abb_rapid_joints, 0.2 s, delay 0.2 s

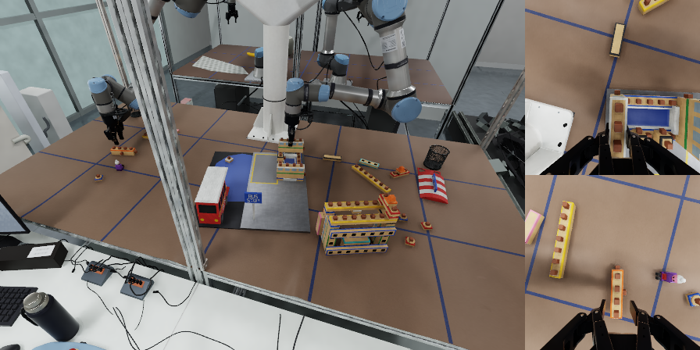R joints 72 -94 89 -66 132 -78, 474 -728 85, 0 0 -100, 98 22 0, 53. L joints -16 -113 -119 -83 -100 -185, 251 157 97, 1 0 -100, 97 23 1, 32. Camera 1442 365 842, -75 -23 -62, -29 96 0
T_ROB_R: MoveAbsJ [71.6,-94.2,88.5,-66.2,131.9,-78.1], vmax, fine, tool0;
T_ROB_R: g_MoveTo 53.0;
T_ROB_L: MoveAbsJ [-15.6,-112.7,-119.3,-83.1,-100.1,-184.8], vmax, fine, tool0;
T_ROB_L: g_MoveTo 32.0;

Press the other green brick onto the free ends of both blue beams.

T_ROB_R: g_MoveTo 53.5;
T_ROB_L: MoveAbsJ [-15.8,-113.3,-118.5,-83.3,-100.6,-184.8], vmax, fine, tool0;
T_ROB_L: g_MoveTo 0.0;
